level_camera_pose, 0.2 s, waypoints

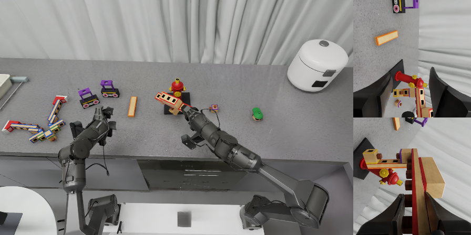R 41 623 446, -50 29 82, -52 -85 -2, 27. L -248 643 430, 18 45 87, 9 -89 44, 54. Camera 870, 0 83 55, 100 0 0
R510656361450529582448415498027 L438661357518545587509411544054

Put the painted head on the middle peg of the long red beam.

R506658360450529582433427485000 L448662359532540586498410543054
